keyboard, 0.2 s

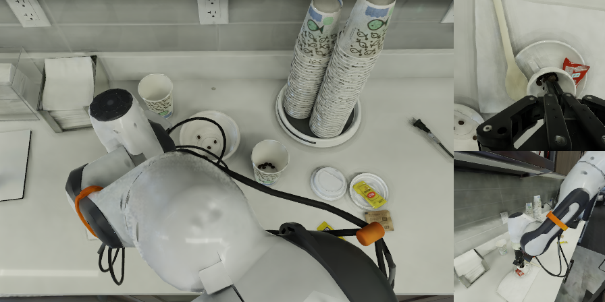R -189 832 331, 0 100 0, -98 0 -21, 5. Camera 893, -1 89 45, 100 1 0

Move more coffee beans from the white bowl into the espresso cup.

> z14
